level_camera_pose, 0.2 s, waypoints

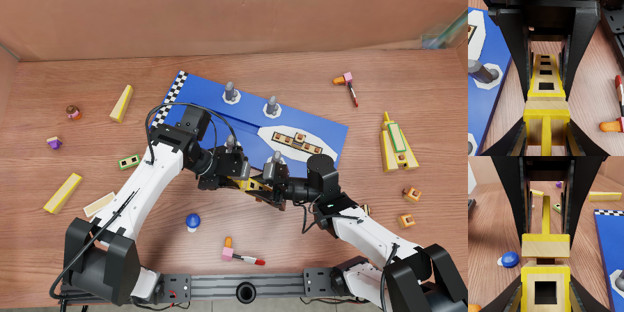R 41 751 204, -95 28 17, 18 3 98, 32. L 5 730 212, 69 71 -16, -19 -5 -98, 30. Camera 909, 0 93 36, 100 0 0
R510688301405528517518503598032 L501683303569571484481495402030

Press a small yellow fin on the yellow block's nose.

R510688301405527518519502598018 L502684302567571481480493402018
